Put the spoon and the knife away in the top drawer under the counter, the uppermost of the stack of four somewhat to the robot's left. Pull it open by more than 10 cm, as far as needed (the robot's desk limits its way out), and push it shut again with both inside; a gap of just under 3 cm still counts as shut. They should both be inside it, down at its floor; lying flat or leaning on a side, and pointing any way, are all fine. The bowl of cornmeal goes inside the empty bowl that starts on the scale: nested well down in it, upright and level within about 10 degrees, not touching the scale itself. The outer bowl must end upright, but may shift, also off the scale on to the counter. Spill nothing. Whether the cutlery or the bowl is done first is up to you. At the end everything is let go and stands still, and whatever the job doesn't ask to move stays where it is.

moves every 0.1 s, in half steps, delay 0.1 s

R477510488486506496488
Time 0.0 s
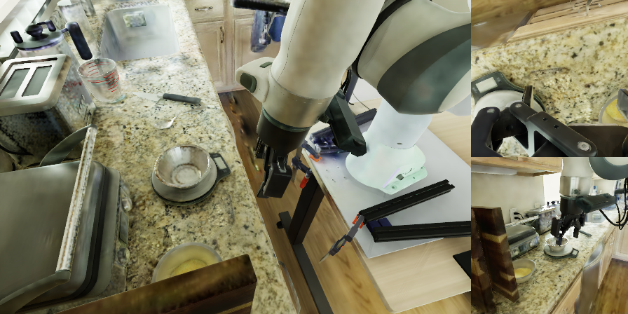C548 R513602325484599504501504400087e620489370

R453518477470512491488
R435526471461512490479
R436526469464512491489
R444522463465514495478
R441522466465514495488
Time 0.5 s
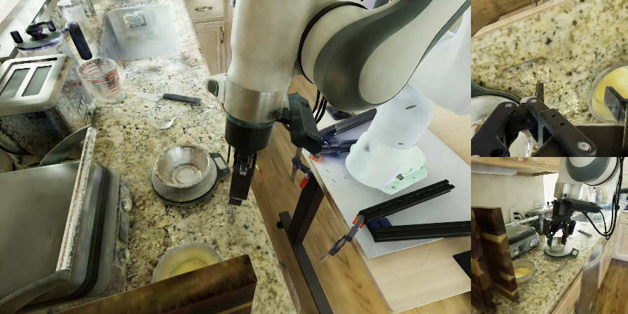C548 R501607319490597480489479403064e605487369

R443524474469512497480
R451520475475510497488
R461514478482508500491
R480508485490504500500
R482510491
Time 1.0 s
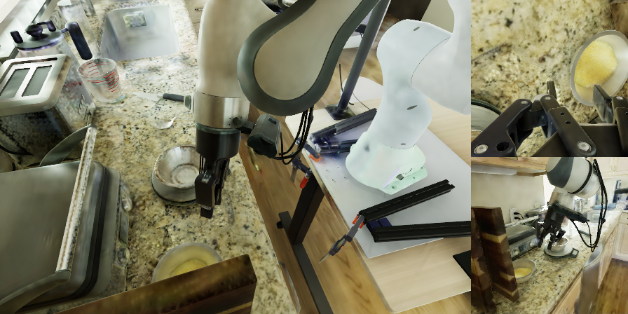C548 R489612314489591460478459412044e589487366

R482510491496502501500
R480512491
R484510493496500501500
R487506493
R487506493496502501500
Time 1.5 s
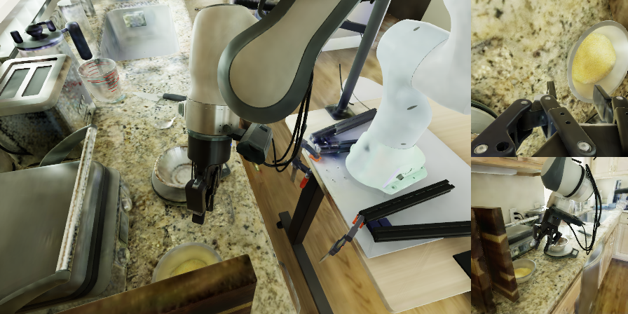C548 R486615312489590457478456413044e584488364

R486508496
R487508493497502500500
R491504495
R495502497
hold
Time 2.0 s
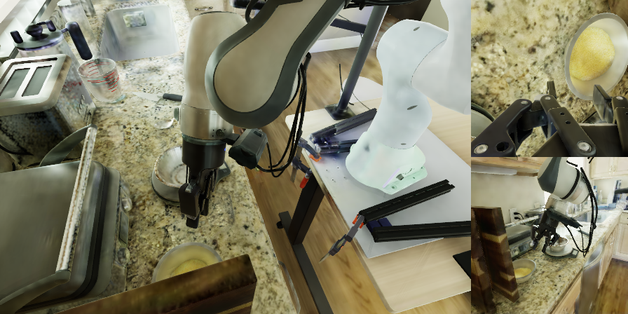C548 R483616311488589456476455414044e581489362

hold
hold
R507520489
R514540479
R509540482
R501532486
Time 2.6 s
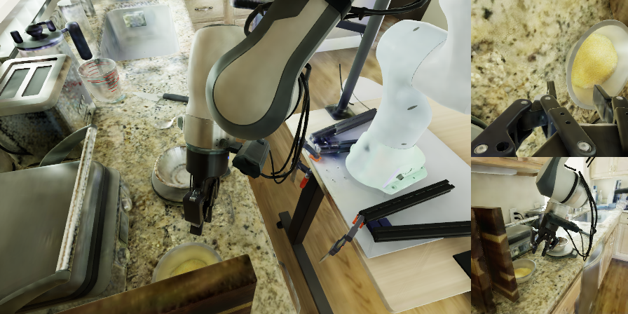C548 R485621308489589456476454414044e579490361

R497522487
R499528486
R497526487
R497518490
R496514493
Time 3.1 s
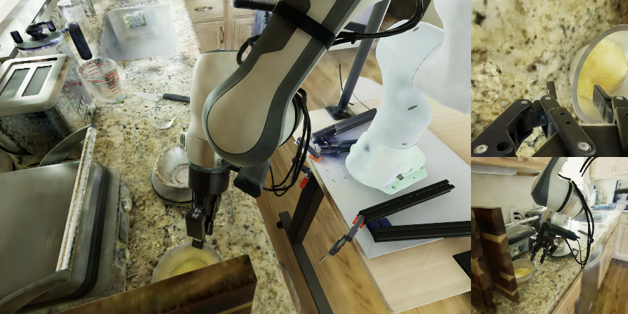C548 R485627305489589456476454414044e574492357

R496516493
R496514493
R496514493
R496510493
R498508494500500500460
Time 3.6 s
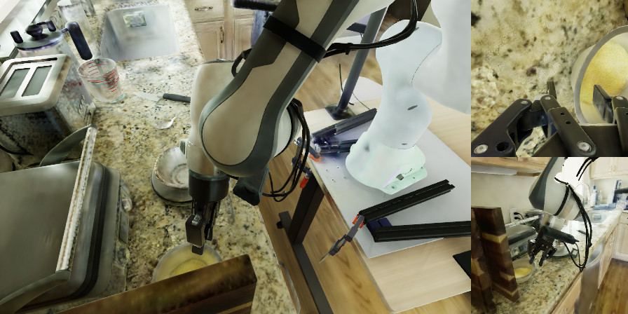C548 R485631304489589456476454414044e571494356

R499504498500500500460
R498502501500500500460
R498502501500500500469
R500502500500500500477
R500502500500500500487
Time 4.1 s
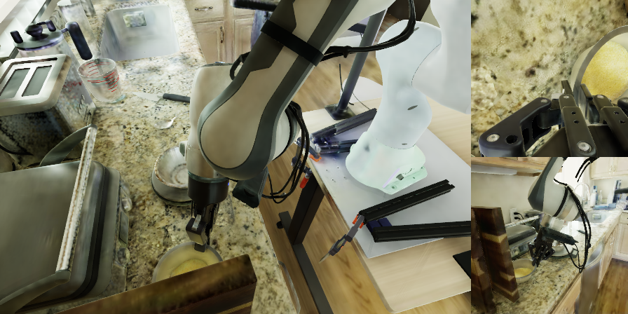C548 R484631303489589456476454414011e571494355

R500502500500500500491
R500502500500500500491
R498482501500500500491
R498462504
R495436519
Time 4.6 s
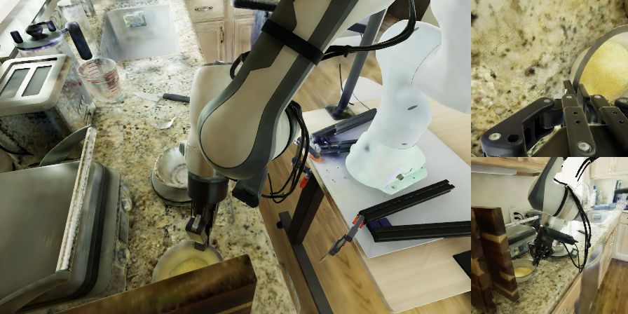C548 R484630303488589456476454414009e572493356

R497426534
R494436546
R493446545
R489460550
R489466556
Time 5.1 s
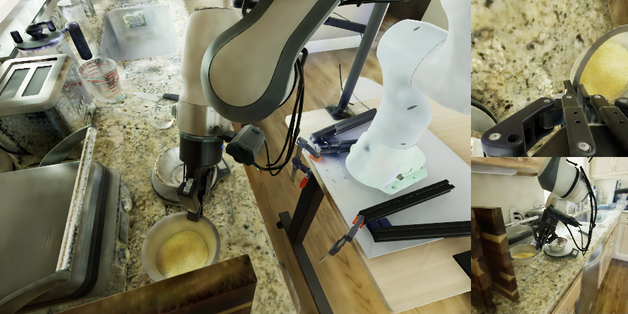C548 R482614312488589455477454414009e582489363

R488476561
R487480560
R485486561
R485486561
R487488563
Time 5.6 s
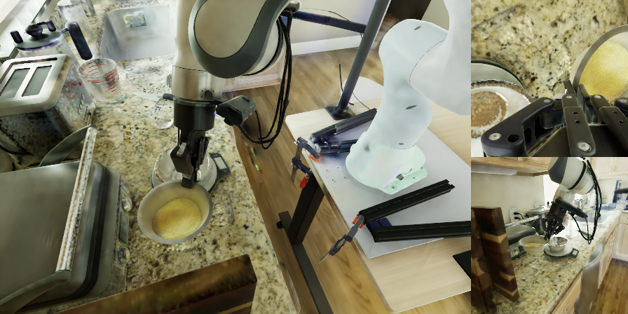C548 R478609328488589456476454414009e584488368

R487488563
R485490561
R485492564
R484496562
R484500562
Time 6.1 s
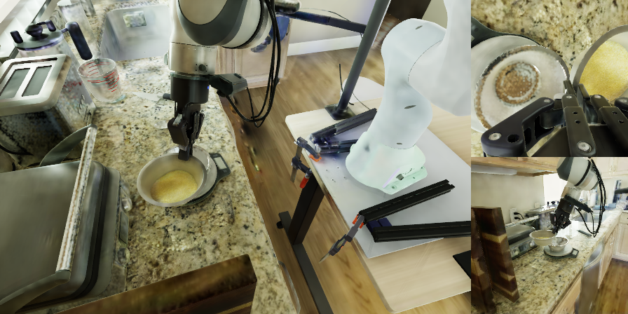C548 R474607344488589455476454415009e584488370

R484502557
R488502549
R490500539
R495500519
R495500517
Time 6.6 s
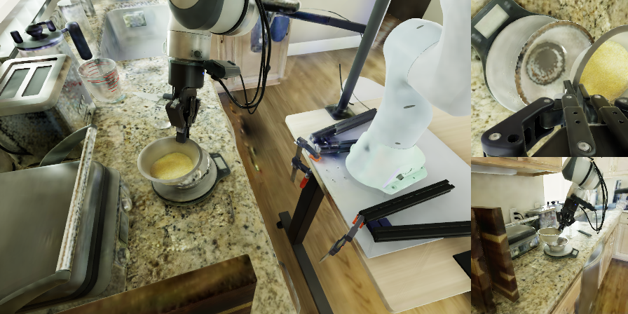C548 R471608357488589455476454415009e580489372

R495500517
R495500522
R497500518
R497500515
R495500517
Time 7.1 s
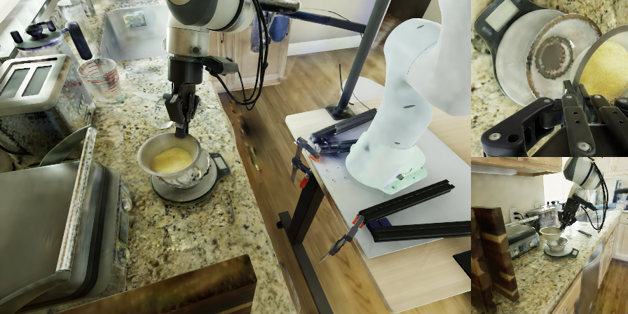C548 R470608361488589455476454415009e579489372

R495498517
R497500513
R499500506
hold
hold
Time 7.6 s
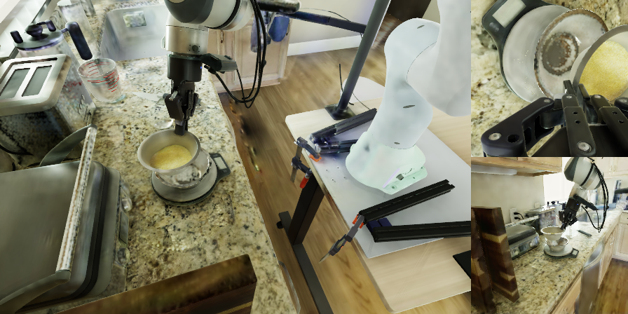C548 R469608363488589455476454414009e577490373

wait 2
R497514513496500501491
R494526518494500502491
R492532522493500504491
R492520509
R496512501
R498514501
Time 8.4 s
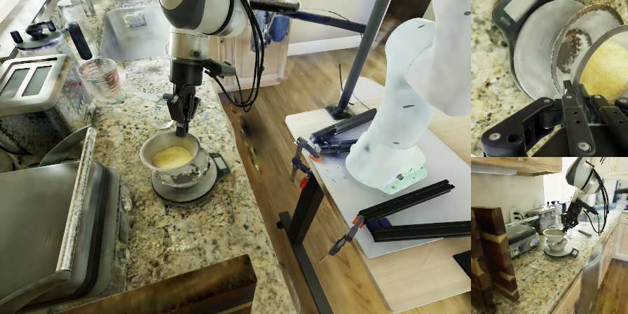C548 R468613367487587452477451416009e573491373

R498518501
R497518503498500501491
R496514501
R496514501
R497510500
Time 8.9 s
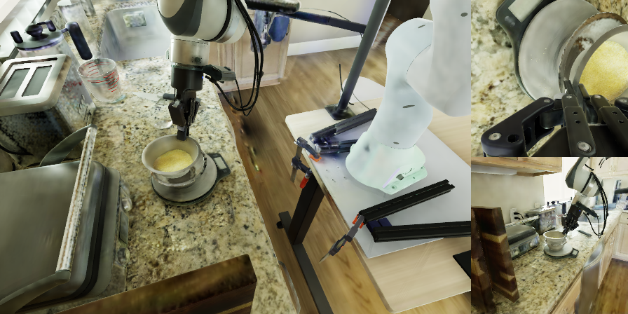C548 R468617367488587452477450416009e570492373

R499504498498500501525
R499500498498500501525
R499500498498500501524
R499502498500500500515
R499502498500500500507
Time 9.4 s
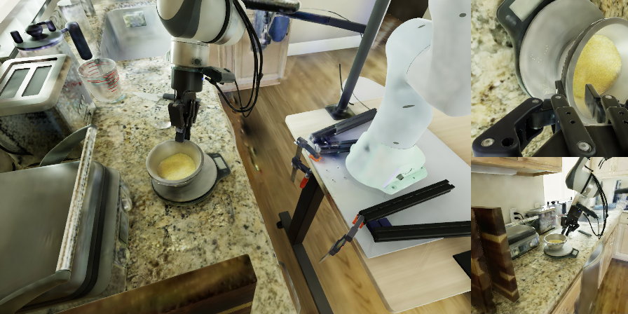C548 R468618367487586451477450417030e570493373

hold
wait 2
R508478506504500499500
R516454513509498498500
R537442498521494494500
R552452478531492490500
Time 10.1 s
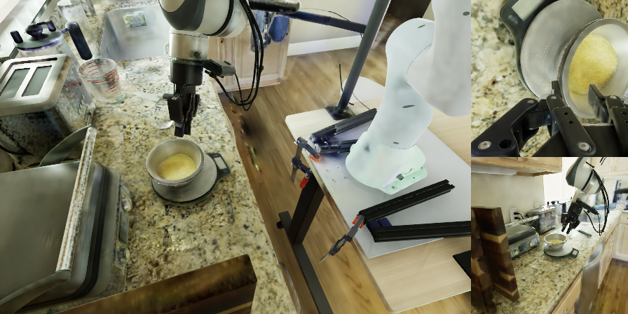C548 R469613369489589455478454414034e574491373

R555476460536490491489
R553486454536490494489
R555500460533492493483
R553504457533492496491
R553510457529492497483
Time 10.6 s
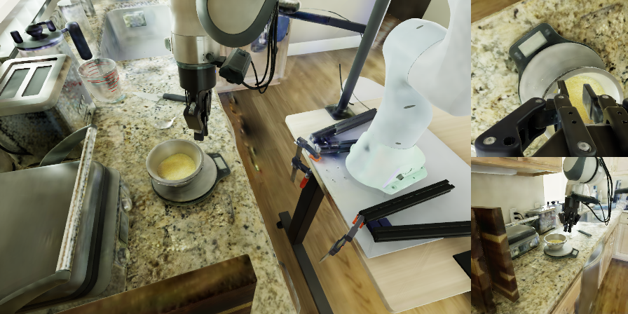C548 R483607358499599483484483403018e589487372

R552514460526492500491
R551518461523492502487
R551520458523492502495
R551524458520492502500
R550524460518494503500
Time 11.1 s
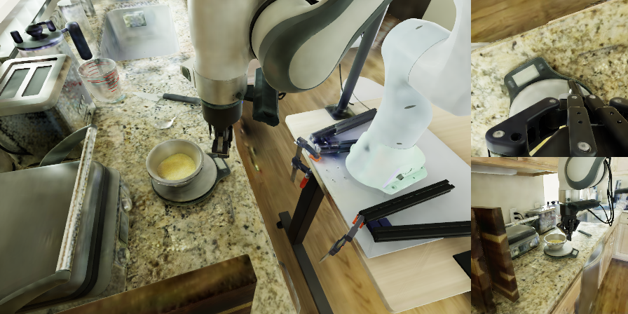C548 R496612347500600505493505400000e596487370

R549526462515494506500
R551528461515492506500
R548530461513492507500
R545530461513494507500
R545532461512494508500
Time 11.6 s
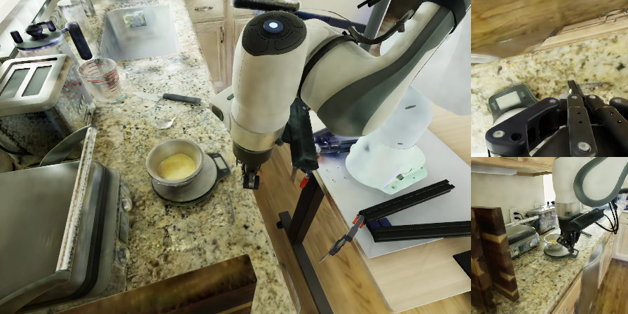C548 R509619336496598518499518402000e599487367

R546534462512494508500
R545536461509494508500
R545536461508492509500
R541536459506492511500
R542538460506494511500
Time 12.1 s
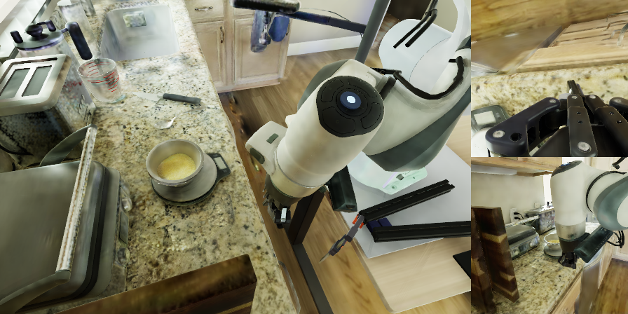C548 R521628326487596527503527404000e599487363

R540538457505494509500
R537538457503492510500
R535540454500492513500
R532542453500492513500
R528544452497492513500
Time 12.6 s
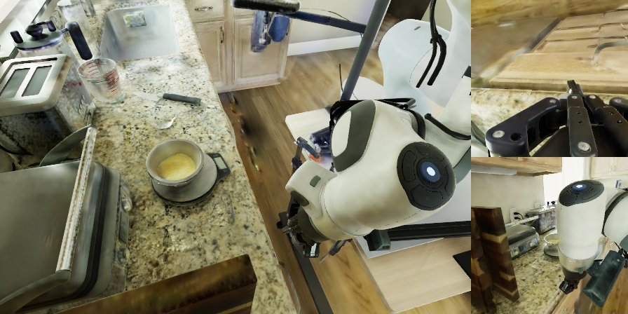C548 R531638315476593528507531405000e592488357

R524544450496492511500
R519546448492492512500
R515546449492492512500
R506528469494494508500
R501524473495494507500
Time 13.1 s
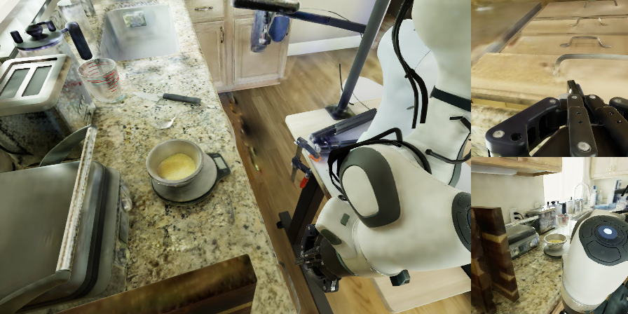C548 R537649302466592521511527404000e579493350

R499522470494494508500
R507532464491494508500
R502522483495496504500
R494512487495496504500
R499512486495496504500
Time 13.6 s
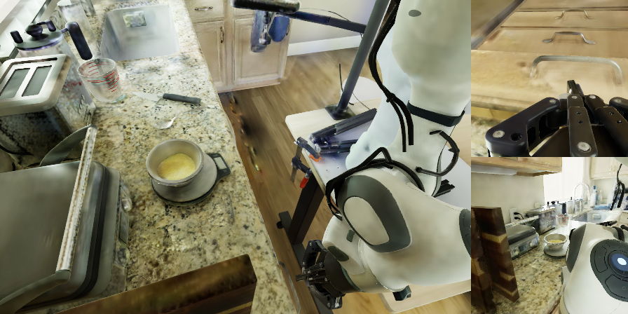C548 R537654296460591515514522404000e571497346

R500516482495496504500
R500516487497498503500
R498510488497498503500
R500510490497496503500
R500510490
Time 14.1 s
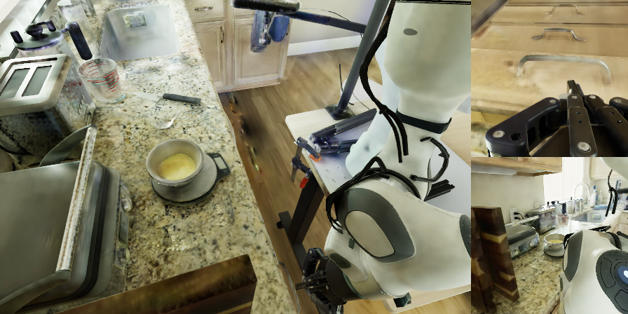C548 R536657292458590511516519403000e568499343

R500512490497498503500
R501508494
R500504500
hold
hold
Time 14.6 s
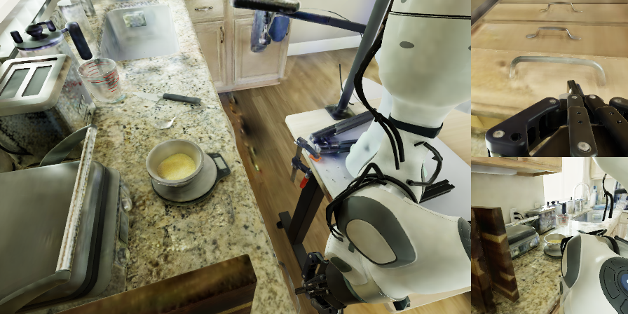C548 R536659290457590509517518403000e565501341

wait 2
R488524502
R474548500
R472568497
R477566493
R496544495
R507530499499500498500
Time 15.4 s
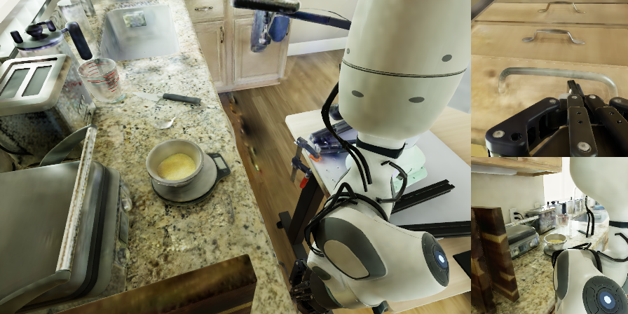C548 R531671290457590509517518403000e556509337

R528516506499500496500
R546512512501500492500
R568508517502500490500
R579506521503500487500
R582502521504500486500
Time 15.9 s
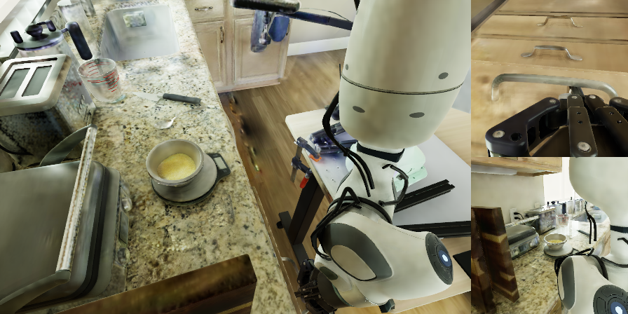C548 R539673292460591509519518403000e556511336

R575502519504502486500
R569500518504502489500
R569500518503500487500
R575498519503500487500
R576498521503500487500
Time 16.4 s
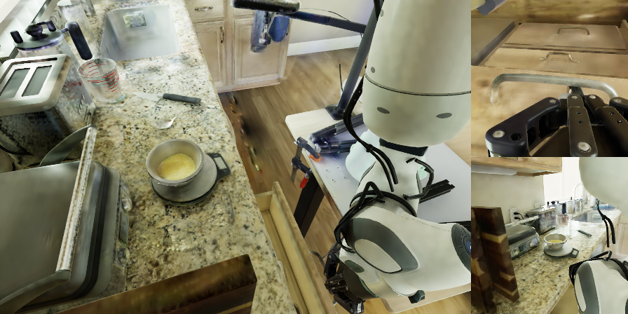C548 R557674297470595512520518404000e559509335

R562498516502500490500
R550500514501502492500
R530500509
R523498507502500496500
R515480503
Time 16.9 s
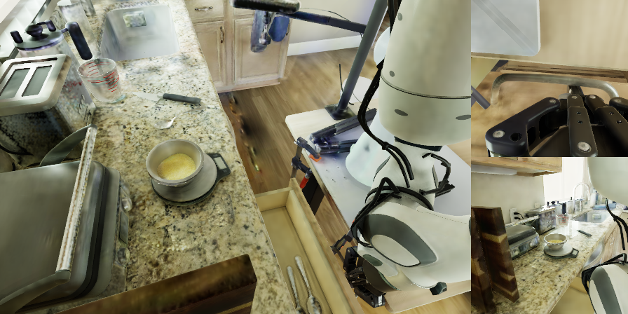C548 R569674300477596513521518404000e561507335

R510462502
R508430504499494498500
R508414506497488497500
R525412515500490497500
R539422522505492496500
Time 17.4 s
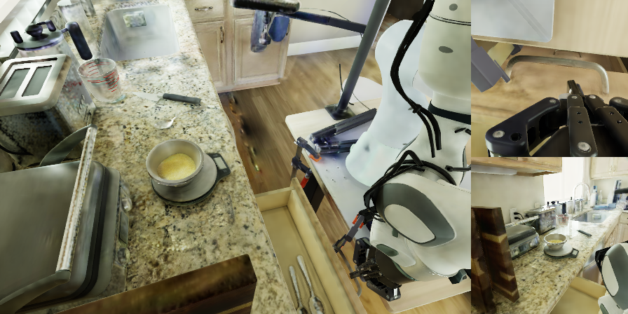C548 R571660300478597511527517405000e575497344

R546442527512496498500
R536450528513500500500e652476554
R506450529515504496500e621488559
R479444528515506493500e587492563
R451446519511506488500e546496553
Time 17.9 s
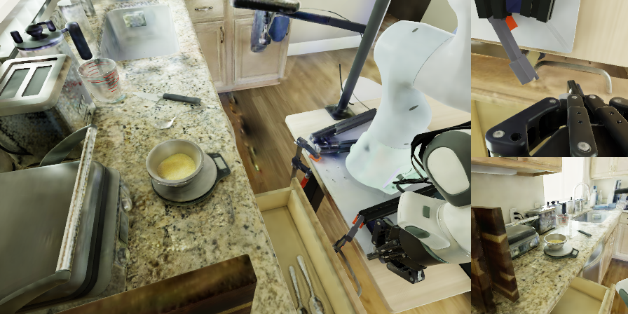C548 R576646306479596519528525407000e606488356

R445458511504504486500
R441470507500504487500
R441466507500504490500
R443462506498502491500
R444462507497502490500
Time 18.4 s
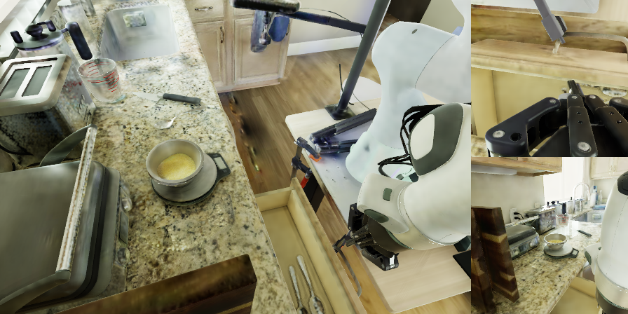C548 R561635309489597522527525407000e611487365

R445462511493504488500
R445460511491504489500
R448456509490502490500
R450456512488502492500
R472474507492502494500
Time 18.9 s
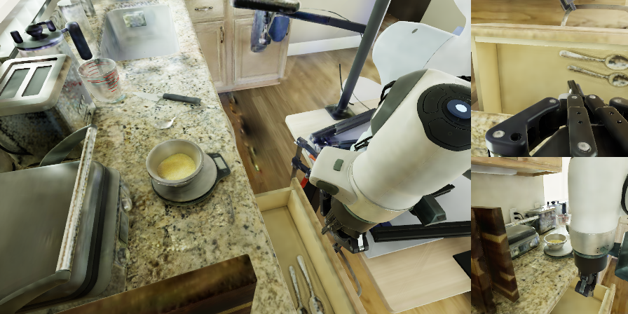C548 R547625311497599515526515405000e612487370

R494494505
R507506499
R503502497
hold
hold
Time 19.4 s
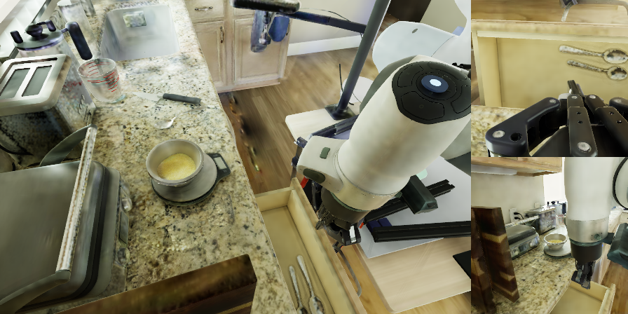C548 R545623312499599513526513404000e613487372

R482504520499500498514
R463504540499498496509
R449504557498496494516
R451504553498496494508
R454504551497496497517
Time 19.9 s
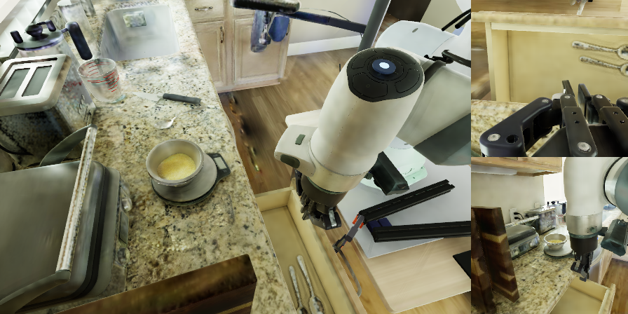C548 R537623320502599512527511404016e611487372

R452504552497496497510
R453504554499496496513
R452504552499496496505
R452504552
R453502554497496497500
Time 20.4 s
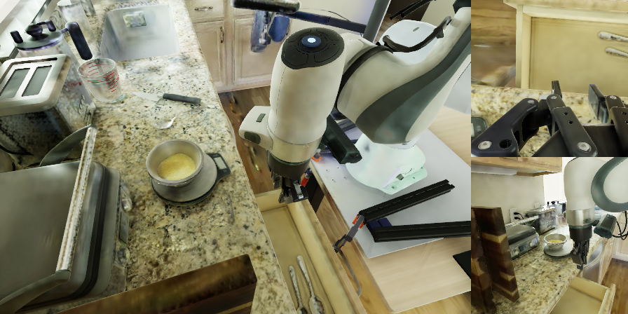C548 R525624333505599510530508405034e606486372

R455502555497496497500
R455502555499496496500
R455504555500494497500
R456504554497494497500
R456502557
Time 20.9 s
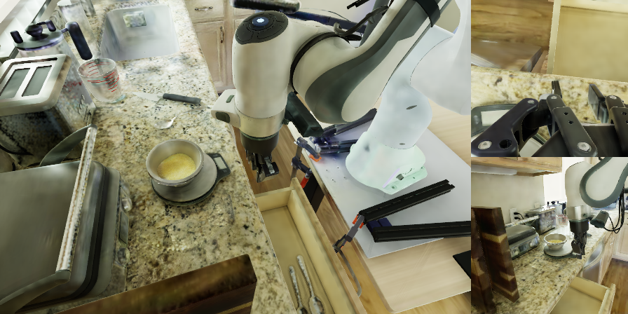C548 R514624347507599508534505406034e599486371

R456502557499496498500
R456502554499494498500
R455502555499494498500
R456500557499494498500
R457500555499494498500
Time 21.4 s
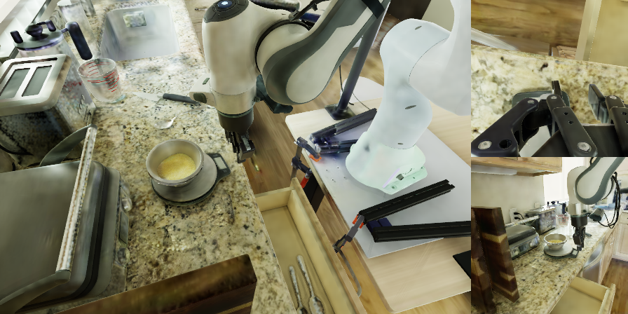C548 R503624362508599507538503408034e591487371

R460500556497496497500
R459502557496496498500
R459502554497494500500
R459502554497494500500
R459500554497494500500
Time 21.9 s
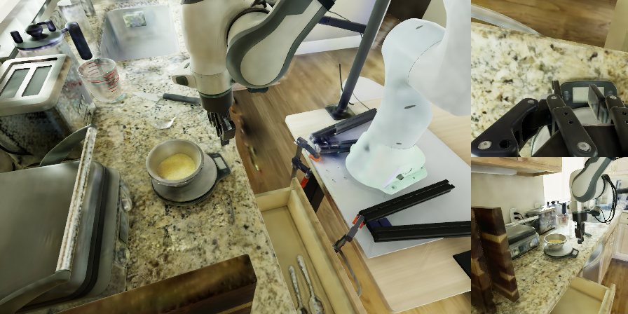C548 R492624376508600505542501409034e582489372

R459500557497492500500
R460500556497492500500
R460500556497492500500
R459498557498492501500
R459498557498492501500
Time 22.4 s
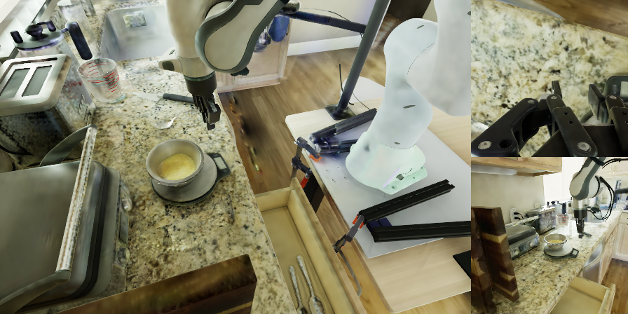C548 R481624391507600504548500412034e574491373

R462500554497492503500
R461500557496492501500
R463500559497492503500
R461498557497490503500
R477500532498494501500
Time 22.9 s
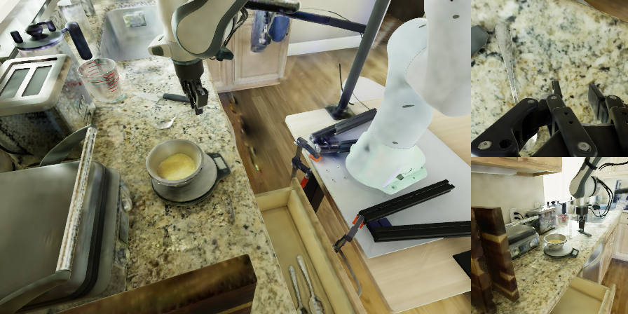C548 R471623407504600503555500416034e565495375

R480500529497496500500
R479498528498494501500
R475498539497494503500
R486502521
R490502510498496501500
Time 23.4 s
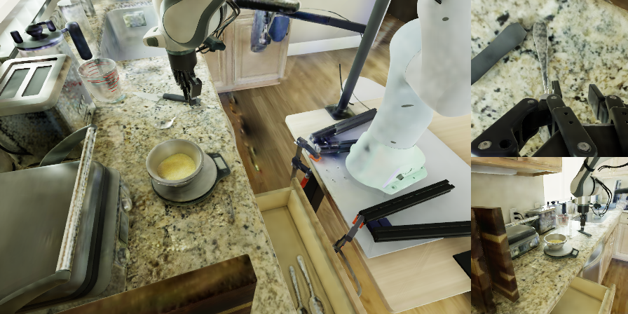C548 R466623416502600502559500419034e561497377

R489500512
R488500520498498501500
R488502517
R490502510497496500500
R492500509
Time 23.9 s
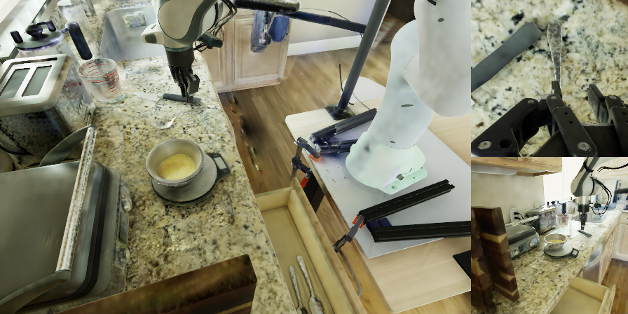C548 R463623419501600501560500420034e558499379

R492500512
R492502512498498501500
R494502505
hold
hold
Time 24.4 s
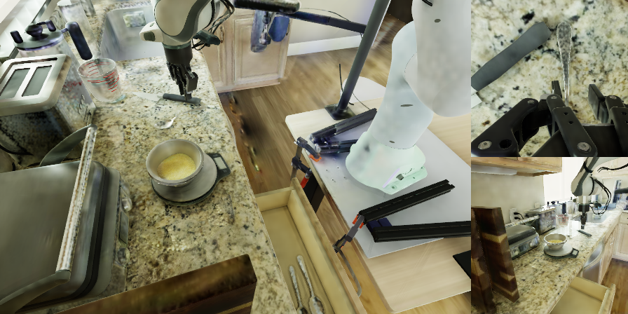C548 R462623422501600500562500421034e557500380

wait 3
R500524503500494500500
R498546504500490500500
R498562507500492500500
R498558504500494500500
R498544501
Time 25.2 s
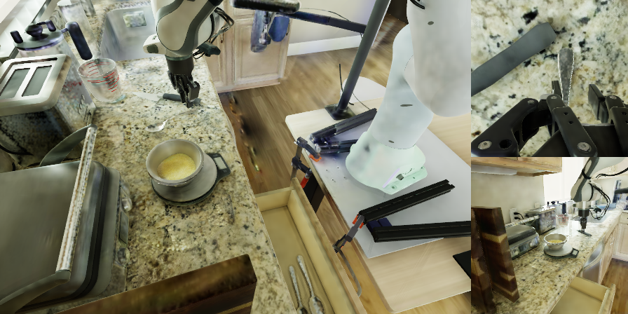C548 R462632422501600500566500425034e553503381

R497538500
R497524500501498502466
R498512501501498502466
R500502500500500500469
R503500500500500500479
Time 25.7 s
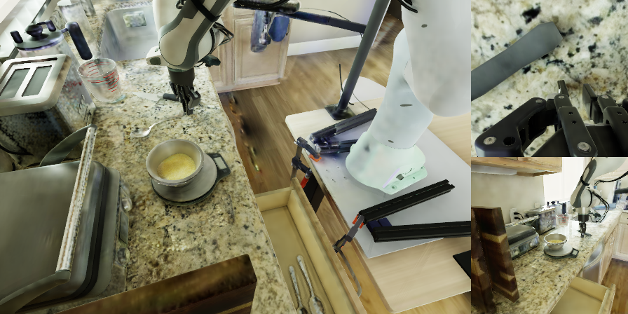C548 R461639423500600501567500426017e549506381

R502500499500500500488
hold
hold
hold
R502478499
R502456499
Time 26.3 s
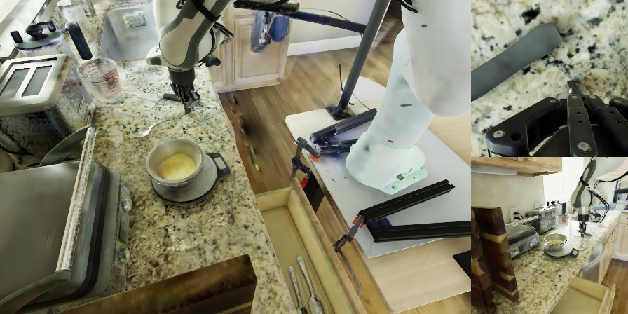C548 R461639423500600501567500426000e550505381

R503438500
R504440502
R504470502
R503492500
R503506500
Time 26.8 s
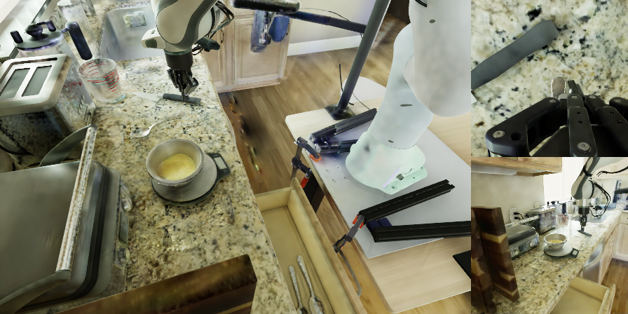C548 R461627422500600500567500426000e555501381

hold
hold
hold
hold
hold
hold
